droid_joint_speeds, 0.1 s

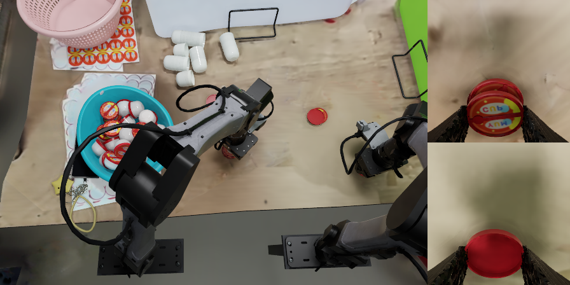R joints -34 94 49 -46 -1 -50, 209 -371 13, -1 1 -100, 27 -96 -1, 48. L joints -41 115 80 -55 1 3, 273 -11 28, -2 -1 -100, -70 -72 2, 48. Camera 14 44 815, 33 0 -94, -3 -100 -1

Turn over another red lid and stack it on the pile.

[-0.02, -0.20, 0.26, -0.53, -0.06, -0.06, 0.61, 0.00, -0.05, 0.09, -0.12, 0.00, 0.00, 0.24]
